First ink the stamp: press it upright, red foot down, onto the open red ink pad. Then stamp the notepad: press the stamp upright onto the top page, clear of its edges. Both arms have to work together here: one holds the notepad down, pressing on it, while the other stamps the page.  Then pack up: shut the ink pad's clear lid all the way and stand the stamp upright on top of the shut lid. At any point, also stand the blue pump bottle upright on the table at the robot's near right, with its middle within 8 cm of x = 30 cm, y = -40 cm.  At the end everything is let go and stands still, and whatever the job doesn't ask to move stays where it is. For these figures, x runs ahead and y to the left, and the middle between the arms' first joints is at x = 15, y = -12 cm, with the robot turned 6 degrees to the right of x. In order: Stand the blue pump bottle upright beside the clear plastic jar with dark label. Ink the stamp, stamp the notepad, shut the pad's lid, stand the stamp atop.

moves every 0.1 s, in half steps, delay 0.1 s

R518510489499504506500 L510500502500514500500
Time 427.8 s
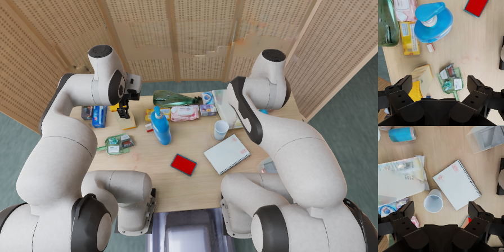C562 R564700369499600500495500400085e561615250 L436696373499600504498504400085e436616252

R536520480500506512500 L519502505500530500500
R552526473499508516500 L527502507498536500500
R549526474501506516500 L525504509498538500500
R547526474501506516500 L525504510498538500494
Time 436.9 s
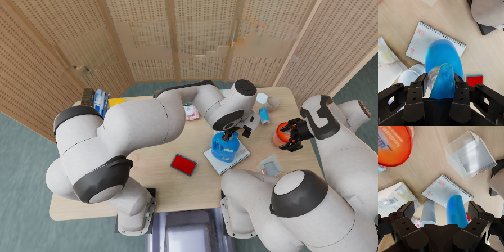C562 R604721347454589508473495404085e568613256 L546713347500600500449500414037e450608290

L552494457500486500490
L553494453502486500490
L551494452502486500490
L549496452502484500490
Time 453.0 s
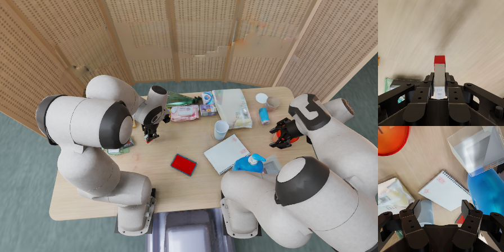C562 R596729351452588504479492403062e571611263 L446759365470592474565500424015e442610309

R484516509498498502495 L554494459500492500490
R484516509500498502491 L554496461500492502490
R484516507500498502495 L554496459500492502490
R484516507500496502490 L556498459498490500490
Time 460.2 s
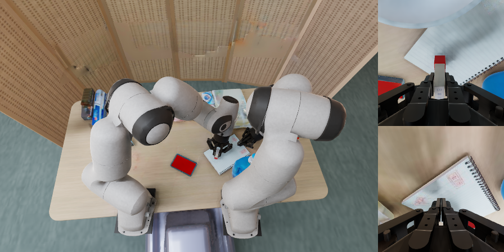C562 R569767361447584491492484402001e566613317 L536763344490591461596500474015e468623325

R499514504 L507510507
R499508504 L503506505
L501502504
L499502504
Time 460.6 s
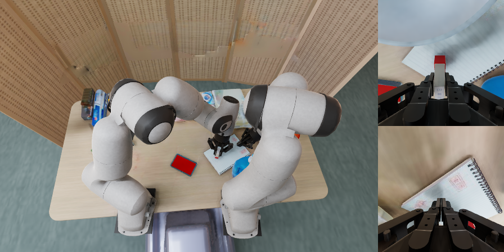C562 R568769361447585491492484402001e565614320 L538764345490592461597499474015e469624327

hold
hold
hold
hold
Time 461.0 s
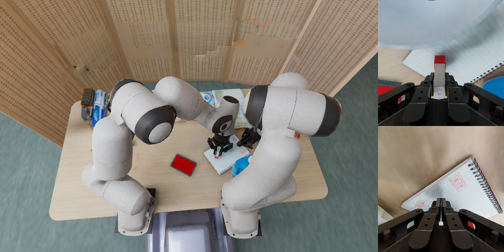C562 R568769361447585491492484402001e565614320 L538764346490592461597500474015e469624327

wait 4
R500504500
R500508500
R500510500
R502510500
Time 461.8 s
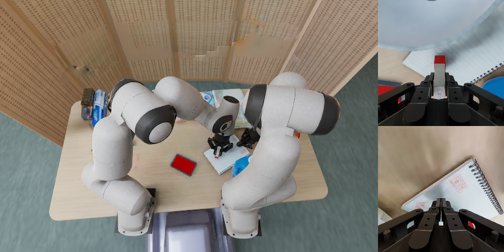C562 R568770361447584491492484402001e565615321 L538764346490592461597500474015e469624327

R502510500
R500500500
hold
R500498500
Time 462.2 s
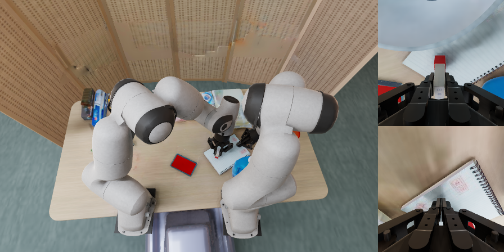C562 R568771361447584491492484402001e565615322 L538764346490592461597500474015e469624327

hold
R500504498
R500508498
R500508498
R500508498
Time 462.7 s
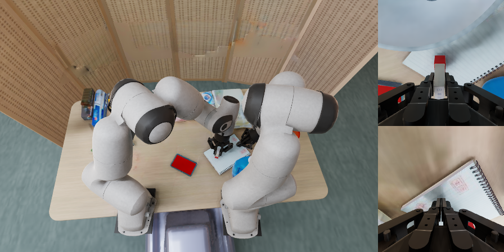C562 R568771361447584491492484402001e565615322 L538764346490592461597500474015e469624327

R500508498
R500506498
R500506498
R500506498
R500506498
R500506498
R500506498 L500504500
R500506498 L500508500
R500506498 L500510500
R500506498 L500510500
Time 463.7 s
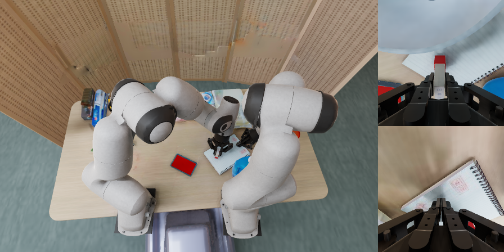C562 R568771361447584491492484402001e565615322 L537765346489592461596500474015e469624327

R500506498 L500510500
R500506498 L500514500
R500506498 L500500500
R500506498
R500506498
R500506498
R500506498 L500506500
R500506498 L500512500
R500506498 L500512500
R500506498 L500512500
R500506498 L500510500
R500506498 L500510500
R500506498 L500510500
R500506498 L500510500
R500506498 L500510500
R500506498 L500510500
R500506498 L496490499
R500506498 L492468501
R500490500 L469460505
R500474500 L448462507
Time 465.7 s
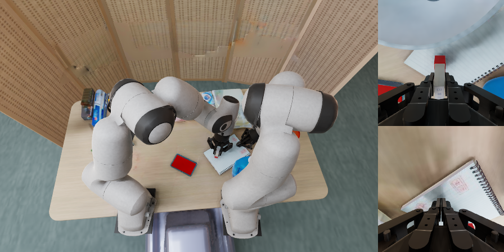C562 R568771361447584491492484402001e565615321 L536762346489592462596500474015e468623326

R499460504500500500514 L434482515
R497454504 L435486521
R498460502498500500511 L441480526
R498464502 L441474526498498500490
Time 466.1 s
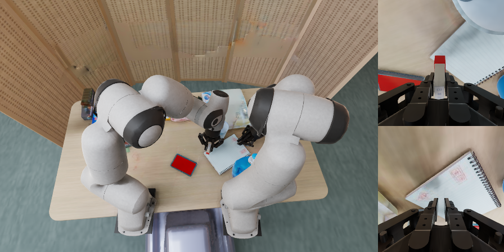C562 R568764363447584492492485402013e567612314 L524758350489592462596500474015e462618321

R497464504498500500510 L443472522
R497464504500500500511 L444470520
R497464506500500500519 L454478498
R497464506498500500511 L462486475
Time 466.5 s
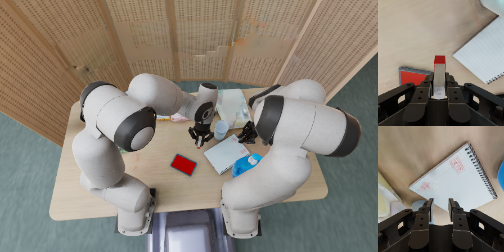C562 R567756365447584492491485402025e569609305 L511752355490592461597500475015e456614315

R499468506498500500520 L470500452
R499470506498500500512 L469504446
R497470508500500500515 L467506447
R497470506498500500508 L464506449
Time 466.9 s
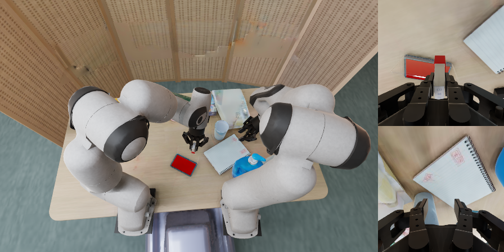C562 R567751366447584491491484402044e570608299 L505752347489591461597500474015e453611309

R499474506498500500505 L461508454
R499476506 L459512456
R499486504 L474508475
R498490500 L481516482
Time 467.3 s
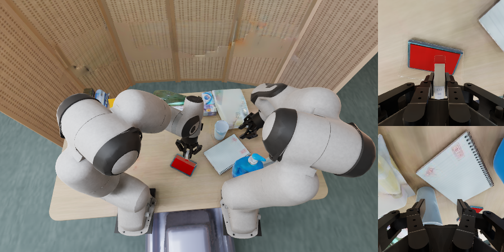C562 R567745368447584491491484402051e571608295 L497754337490591461597500475015e450609302

R500494498 L484520487
R500492500 L477526482
R500494500 L486516489
R498496498 L494514497
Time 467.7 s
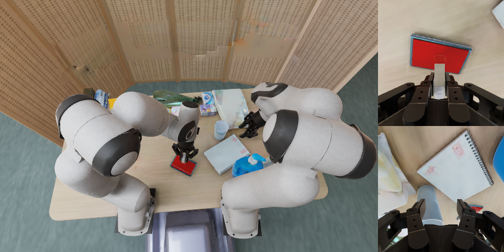C562 R567745368447584491491484402051e571608294 L494758335489592461597500474015e450609302

R499498496 L498516500
R499498496 L496522497
L496518499
L496514499
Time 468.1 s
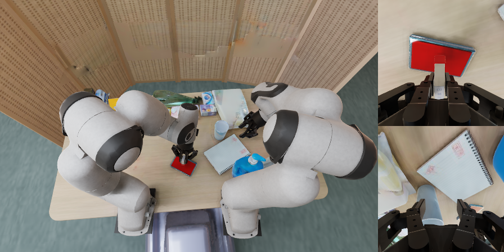C562 R567745368447584491492484402051e571608294 L493761334490591461597500475015e451610304

L496514501
L494516499
L496512499
L498506500
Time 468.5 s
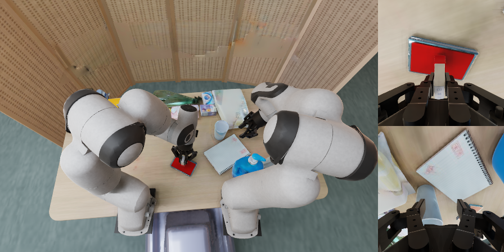C562 R567744368447584490491483402051e571608294 L493764334490591461597500475015e452610307

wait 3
L500504500
L500508500
L500512502
L500512502
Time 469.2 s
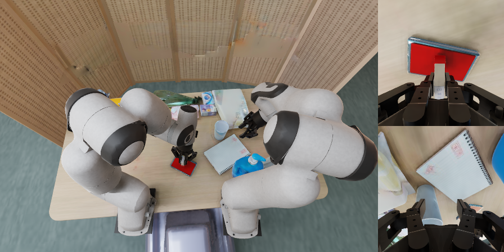C562 R567744368447584490491483402051e571608294 L492765334490592461597500475015e453611308

L500510502
L500500500
hold
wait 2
L500500500500500500536
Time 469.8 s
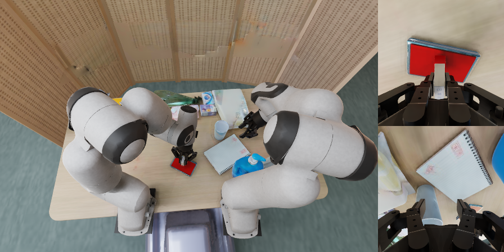C562 R567744368447584490491483402051e571608294 L493765334490591461597500474015e453611309

L500500500500500500536
L500500500500500500536
L500500500500500500533
L500500500500500500524
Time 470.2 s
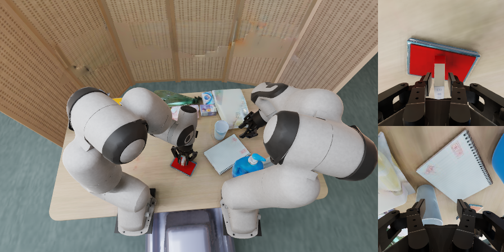C562 R567744368447584490491483402051e571608294 L493765334490592461597500474036e453611309

L500500500500500500515
L500500500500500500506
hold
hold
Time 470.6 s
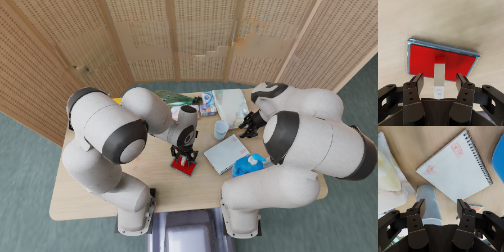C562 R567744368447584490491483402051e571608294 L493765334490592461597500474051e453611308

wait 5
L501476504
L503452509
L503420515
L505408515
L505404517
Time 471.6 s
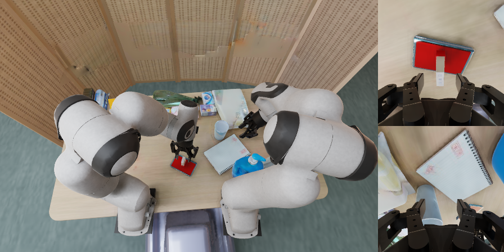C562 R567744368447584490491483402051e571608294 L493755337490592462597500474051e449609299

L505404517
L504444509
L502484502
L498510498
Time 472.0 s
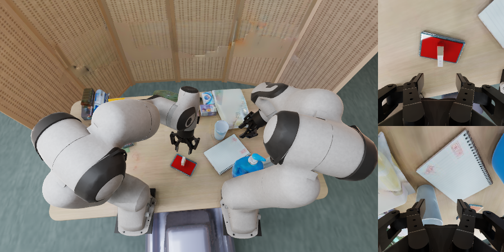C562 R567744368447584490491483402051e571608294 L494739339490592461597500475051e444607288

L500504500
L502496500
hold
hold
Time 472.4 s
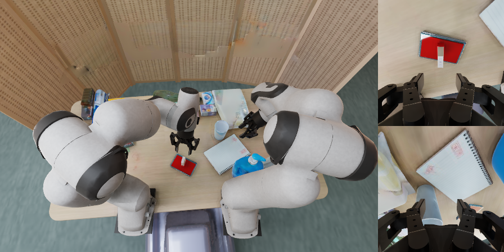C562 R567744368447584490491483402051e571608294 L494740339490592461597500475051e444607289

hold
hold
hold
hold
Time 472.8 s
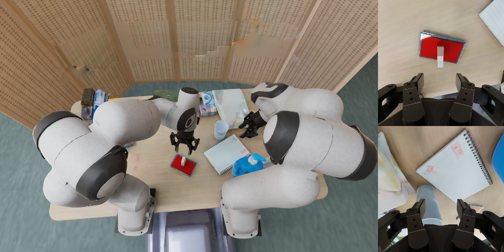C562 R567744368447584490491483402051e571608294 L494740339490592461597500474051e444607289

hold
hold
hold
hold
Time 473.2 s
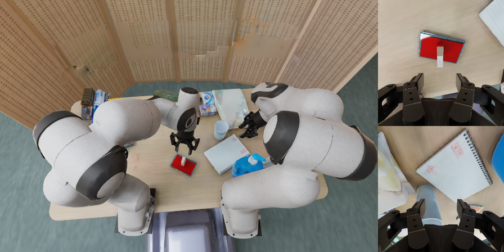C562 R567744368447584490491483402051e571608294 L494740339490592461597500474051e444607289

hold
hold
hold
hold
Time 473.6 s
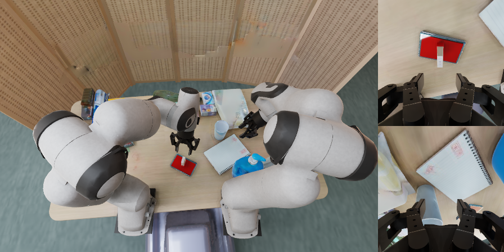C562 R567744368447584490491483402051e571608294 L494740339490592461597500474051e444607289

done
